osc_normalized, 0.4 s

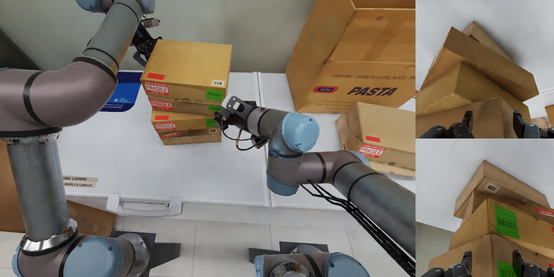R 459 -7 256, 63 51 -59, -63 78 0, 55. L 674 243 256, -43 -60 -67, 82 -58 -1, 56. Camera 63 12 769, 49 5 -87, 6 -100 -2

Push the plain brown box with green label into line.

[0.003, 0.008, 0.012, 0.018, -0.026, 0.075, -0.27, -0.081, 0.054, 0.011, -0.056, 0.038, 0.079, -0.27]
